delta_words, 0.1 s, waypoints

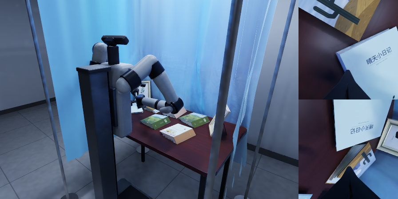R -65 540 1340, 1 68 74, -22 -72 66, 0. L -108 531 1505, 30 94 -14, -16 -10 -98, 0. Camera 626, 0 34 94, 100 0 0

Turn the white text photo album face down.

R left 16 down 3 away 2 cw 1 tipleft 1 L left 13 up 3 away 7 tipleft 1
